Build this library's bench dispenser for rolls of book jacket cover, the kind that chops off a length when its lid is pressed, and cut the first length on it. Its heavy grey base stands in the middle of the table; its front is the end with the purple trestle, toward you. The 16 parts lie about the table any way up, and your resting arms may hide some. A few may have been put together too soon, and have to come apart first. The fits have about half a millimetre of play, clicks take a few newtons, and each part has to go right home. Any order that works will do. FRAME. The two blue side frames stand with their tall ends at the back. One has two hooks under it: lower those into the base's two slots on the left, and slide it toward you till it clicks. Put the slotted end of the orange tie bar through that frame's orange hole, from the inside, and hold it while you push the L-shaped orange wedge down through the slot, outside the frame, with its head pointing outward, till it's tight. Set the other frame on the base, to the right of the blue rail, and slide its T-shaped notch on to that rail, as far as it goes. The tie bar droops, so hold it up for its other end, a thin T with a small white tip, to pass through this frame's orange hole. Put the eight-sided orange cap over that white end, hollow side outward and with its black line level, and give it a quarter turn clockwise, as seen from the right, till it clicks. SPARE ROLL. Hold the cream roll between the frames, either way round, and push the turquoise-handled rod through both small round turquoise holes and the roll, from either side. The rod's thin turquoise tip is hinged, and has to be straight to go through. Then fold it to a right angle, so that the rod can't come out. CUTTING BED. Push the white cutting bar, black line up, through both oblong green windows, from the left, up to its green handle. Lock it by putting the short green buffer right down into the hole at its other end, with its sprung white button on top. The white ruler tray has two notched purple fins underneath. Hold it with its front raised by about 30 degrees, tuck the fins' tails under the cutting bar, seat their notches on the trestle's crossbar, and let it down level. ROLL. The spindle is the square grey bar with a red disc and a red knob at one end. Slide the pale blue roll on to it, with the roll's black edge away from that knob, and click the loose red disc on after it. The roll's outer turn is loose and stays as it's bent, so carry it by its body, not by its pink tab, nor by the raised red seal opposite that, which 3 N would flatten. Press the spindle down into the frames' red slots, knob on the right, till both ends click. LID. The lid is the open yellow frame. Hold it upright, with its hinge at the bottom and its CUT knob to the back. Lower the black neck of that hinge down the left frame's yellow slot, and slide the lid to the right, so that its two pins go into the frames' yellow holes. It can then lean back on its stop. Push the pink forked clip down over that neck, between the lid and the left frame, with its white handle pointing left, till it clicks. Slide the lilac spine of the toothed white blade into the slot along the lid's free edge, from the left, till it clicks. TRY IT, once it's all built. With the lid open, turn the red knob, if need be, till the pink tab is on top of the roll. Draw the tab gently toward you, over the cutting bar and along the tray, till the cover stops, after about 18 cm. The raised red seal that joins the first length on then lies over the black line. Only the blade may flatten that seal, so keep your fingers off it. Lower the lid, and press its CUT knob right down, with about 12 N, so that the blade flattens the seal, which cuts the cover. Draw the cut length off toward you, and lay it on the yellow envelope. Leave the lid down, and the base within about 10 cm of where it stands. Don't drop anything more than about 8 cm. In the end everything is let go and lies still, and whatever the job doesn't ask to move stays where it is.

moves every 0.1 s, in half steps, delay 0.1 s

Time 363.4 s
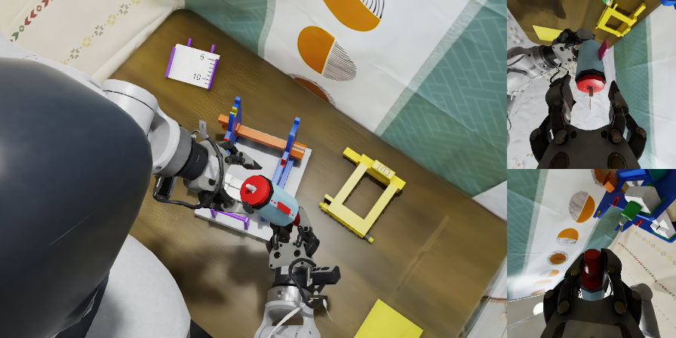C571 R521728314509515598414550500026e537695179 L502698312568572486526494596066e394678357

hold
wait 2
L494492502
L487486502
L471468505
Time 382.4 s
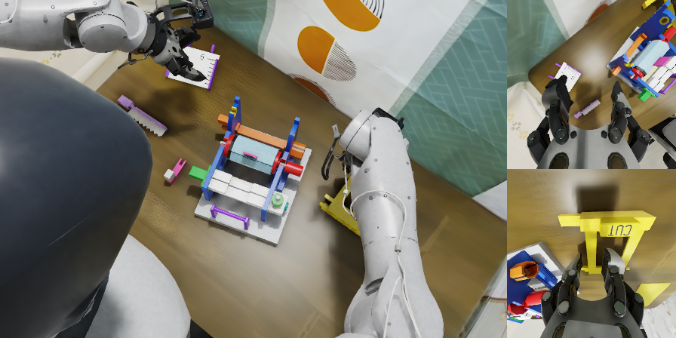C571 R559767340508599510579500438036e551685258 L474728391555581518532499405074e367652357

L482506519500490500500
L484504512500494500500
L482506513501492502500
L484506512501492502500
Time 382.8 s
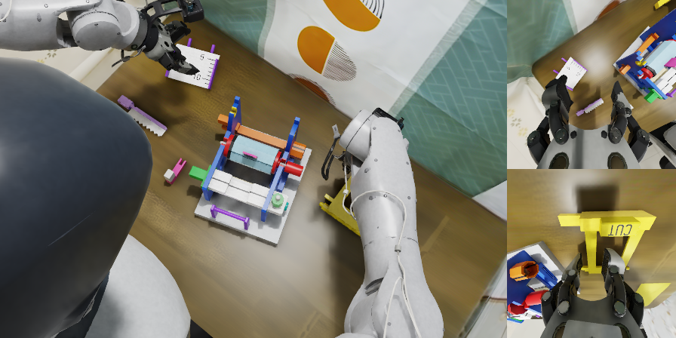C571 R559767340508599510579500438036e551685258 L469729395553582522539500408074e365652356

L490504507
L492504506500496500500
L490504507500494500500
L490504507500494500500
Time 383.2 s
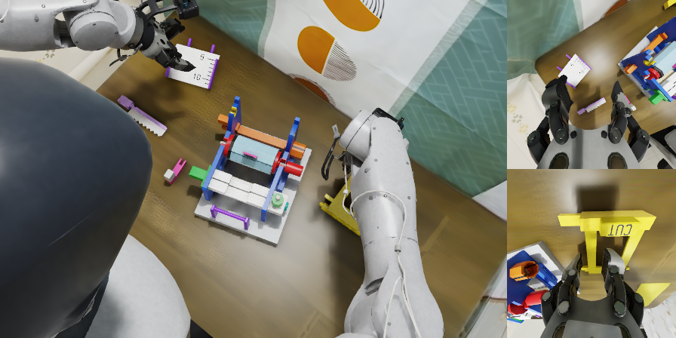C571 R559767340508599510579500438036e551685258 L467730397552582524542500409074e364652355

L492504506
L496502501
hold
hold
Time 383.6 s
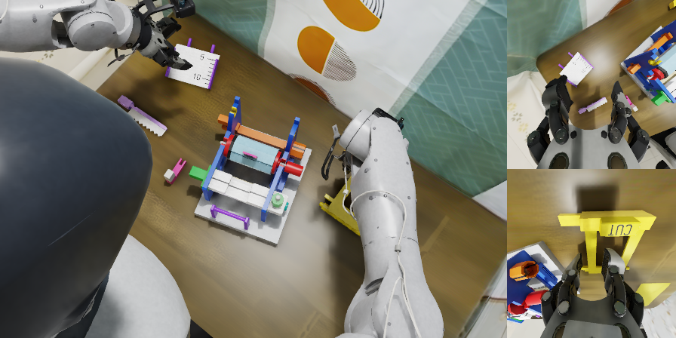C571 R559767340508599510579500438036e550685259 L466731398552582525543500410074e364652355

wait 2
R501516504
R502530506
R500528500
R500524500
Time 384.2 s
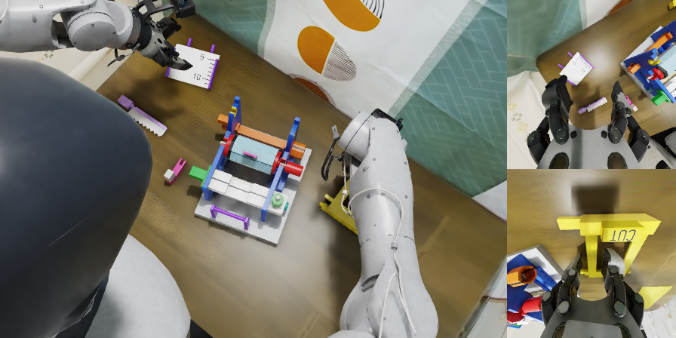C571 R560771341508599509579499439036e549686260 L466731398552582525543500410074e364652355

R501522502
R501520502
R500516503
R500514503
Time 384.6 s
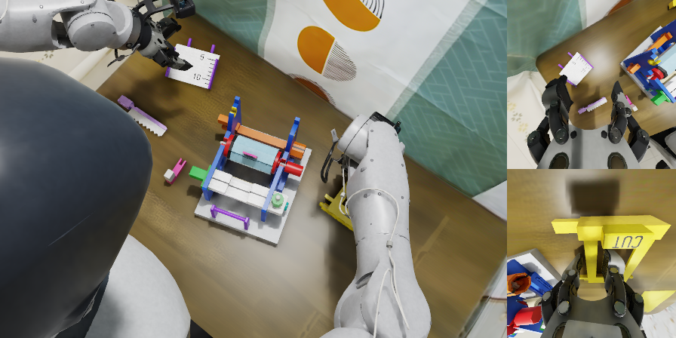C571 R560775341508599509579499439036e547688261 L466731398552582525543500410074e364652355

R498516501
R500516500
R498512501
R498506501501502502464
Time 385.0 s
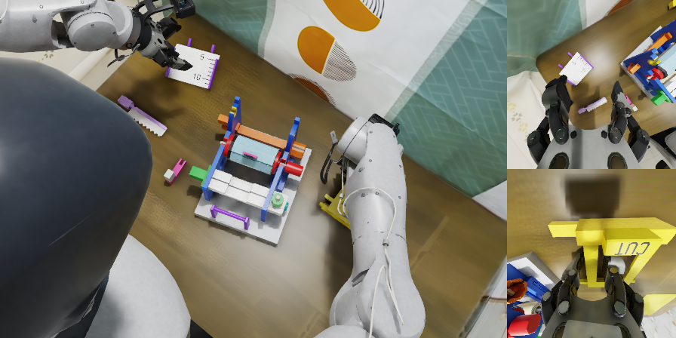C571 R560777341509599509579499439036e546689262 L466731398552582525543500410074e364652355

R498502501503502500464
R500500500501500502478
R499500498501500502480
R502500499500502500480
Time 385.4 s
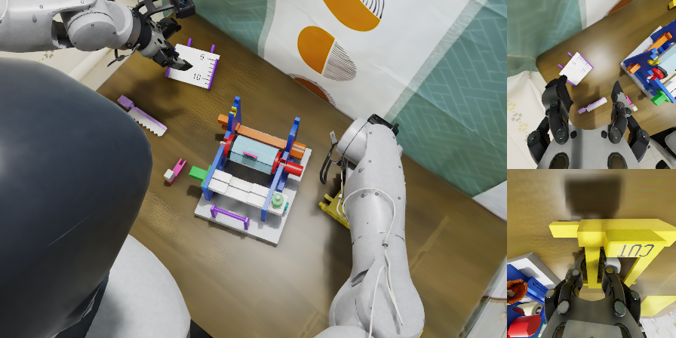C571 R560777342508599510579500439021e546689262 L466731398552582525543500410074e364652355

R502502499500500500480
hold
hold
hold
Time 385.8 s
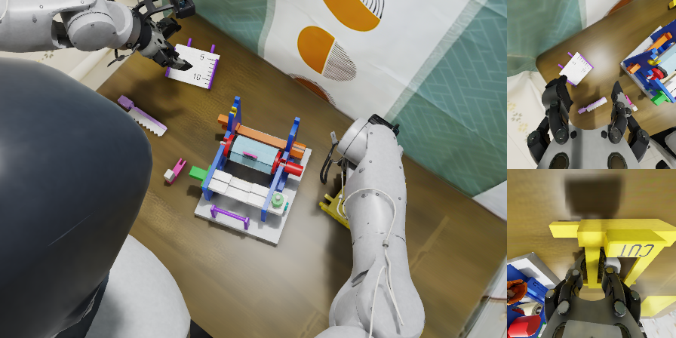C571 R560777342508599510579500439021e546689261 L466731398552582525543500410074e364652355

hold
R500484500 L512486496492504496461
R500470500 L523472490484508492461
R493444500506494498490 L536454491480512487474
R487430500510490497490 L541448484475514484493
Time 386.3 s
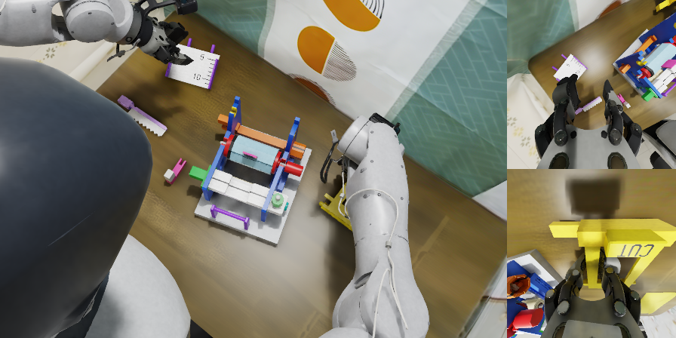C571 R559772341508599511580501439021e549687258 L470726395557581512537488408036e365652356

R477430493518480497490 L541448481474514482500
R470434490524472495490 L536452478472516483500
R462442486525470493490 L533458470472516483500
R461446485524470495490 L530462467472514483500
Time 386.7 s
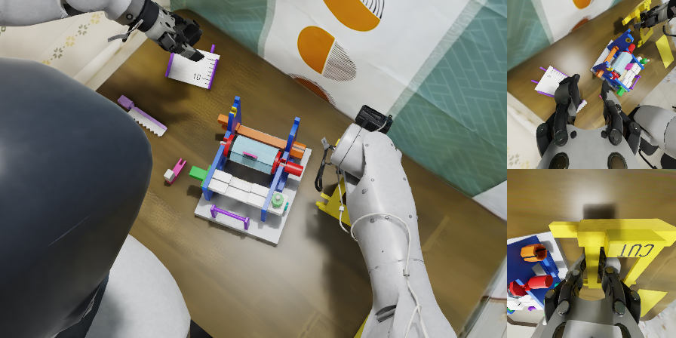C571 R553759340508596527589506455021e556685246 L478715389568573488522464409035e369652357

R460448483524470495490 L527468459471516485500
R462448486525470493490e515504431 L526470458471516485500
R461452485526470495490e511504434 L523474455472516483500
R458454484525470496490 L523476450472516483500
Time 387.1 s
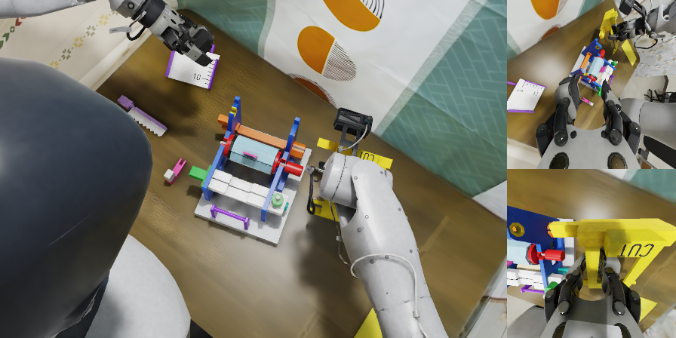C571 R544749338503589546597509477021e560684233 L483708379573558464505443418035e373654359

R458458481524470495490 L520478447472516486500
R461456485525470493490 L519478446471516485500
R461458485524472495490 L519480443471516485500
R461460485524472495490 L517482440471516485500
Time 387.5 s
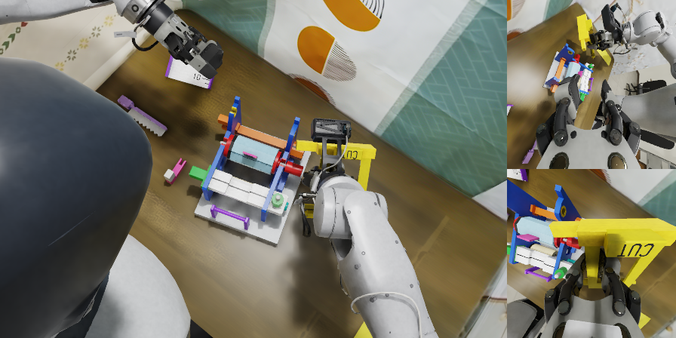C571 R535741335494579561600507501021e562682222 L487702367573539444487428432035e378658360

R461460485525470493490 L513484435471516485500
R460462483525470493490 L511486434471516485500
R462464483524472495490 L508490431471518485500
R462468483522474496490 L507494430472516486500e515552494
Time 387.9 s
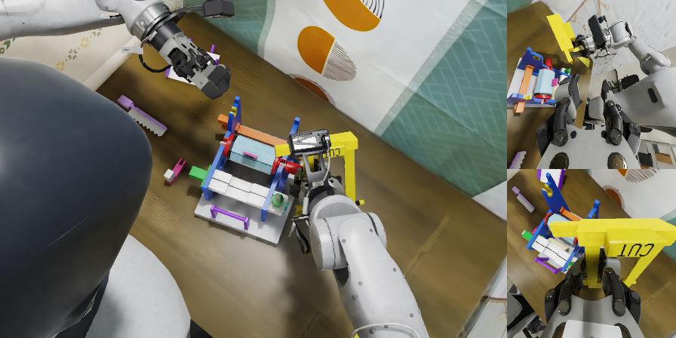C571 R526732333482567572597501524021e563679214 L489698353568517429470418452035e381663360

R477480490514484495490 L504500452482510493500e506546491
R477482490512484496490 L503498450481510492500
R467474490518478497490 L500494437478512487500
R473480488515482496490 L498502441480512490500
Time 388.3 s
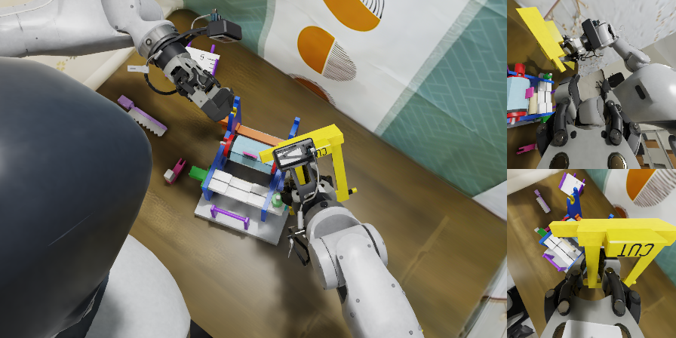C571 R520727331473559576593495537021e562677209 L490697341563500422460415467035e383671358

R470480487516480495490 L499502448484510492500
R460472487522472496490 L497500447483510490500e504548485
R455470484524470495490 L498502464488506494500e500544483
R458472484524472495490 L502504489
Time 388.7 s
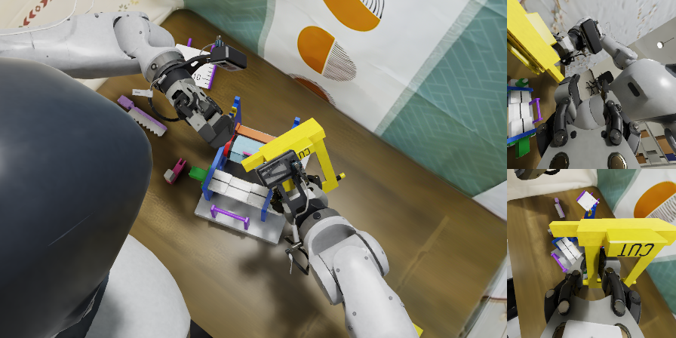C571 R513722329460548578584485552021e562676205 L489697332557489419453414479035e384677357

R455474484524470495490
R458476484524470495490
R458480484524472495490e495512496
R462484486522474496490e494514499 Le497522490
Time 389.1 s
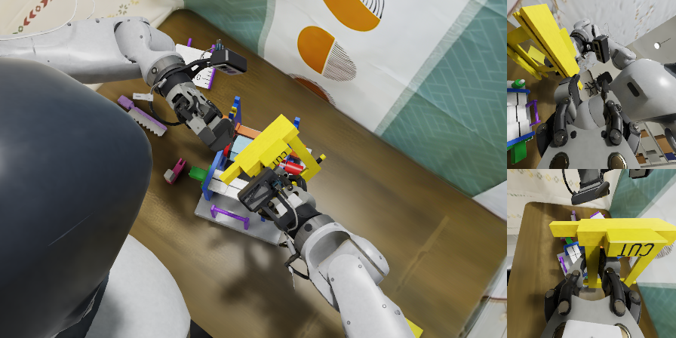C571 R503716325444536575570471566021e562676204 L489697332557488419453414479035e384680356

R475488494513484498490 Le497524490
R482490496510486497490
R478488494515484496490
R479488496513486498490
